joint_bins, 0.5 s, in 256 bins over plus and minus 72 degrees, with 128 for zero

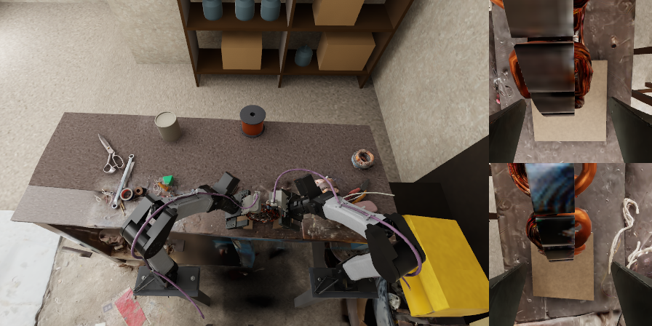R joints 29 83 40 -20 -31 -49, 224 -112 40, 8 64 -76, 100 -9 3, 87. L joints -38 97 50 -18 32 48, 227 50 26, -4 -64 -77, -100 6 0, 86. Camera -141 23 995, 54 2 -84, 1 -100 -2

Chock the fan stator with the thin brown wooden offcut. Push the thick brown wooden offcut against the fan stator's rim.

108 115 149 76 121 104 255 145 112 144 83 135 147 255
